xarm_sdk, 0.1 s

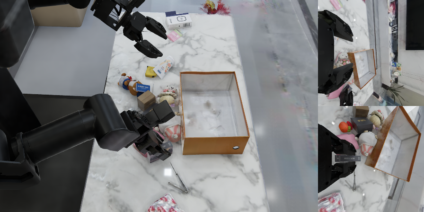R 377 -78 45, 44 23 -87, 47 -88 0, 23. L 374 225 219, 81 -12 -58, -13 -99 2, 82. Camera 385 -550 911, -3 60 -80, 100 5 0
right.set_servo_cartesian([377.3, -78.0, 45.1, 179.7, -29.9, 28.0])
right.set_gripper_position(237)
left.set_servo_cartesian([373.7, 225.2, 219.5, 178.5, -54.5, -6.5])
left.set_gripper_position(850)

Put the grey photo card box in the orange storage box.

right.set_servo_cartesian([374.5, -79.0, 55.8, 179.8, -29.9, 28.0])
right.set_gripper_position(108)
